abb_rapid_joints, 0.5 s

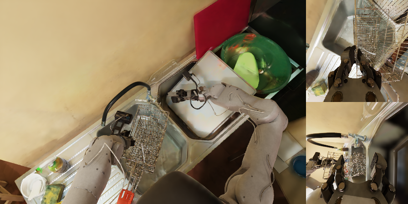R joints 17 -23 -58 -70 86 -43 37, 506 -379 228, 66 70 -27, 0 -36 -93, 83. L joints -53 -91 52 -92 -58 -10 -24, 437 -72 322, 19 -44 -88, -82 -56 10, 3. Camera 169 12 1305, 31 -25 -91, -63 -78 0
T_ROB_R: MoveAbsJ [17.2,-23.2,-57.7,-69.7,85.7,-43.5,36.5], vmax, fine, tool0;
T_ROB_R: g_MoveTo 83.1;
T_ROB_L: MoveAbsJ [-53.1,-90.9,52.4,-91.7,-58.2,-9.8,-24.4], vmax, fine, tool0;
T_ROB_L: g_MoveTo 2.6;

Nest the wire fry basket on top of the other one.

T_ROB_R: MoveAbsJ [14.9,-23.1,-54.4,-69.2,84.9,-42.7,36.2], vmax, fine, tool0;
T_ROB_R: g_MoveTo 84.2;
T_ROB_L: MoveAbsJ [-51.7,-90.5,51.7,-92.0,-57.0,-8.8,-23.6], vmax, fine, tool0;
T_ROB_L: g_MoveTo 0.0;
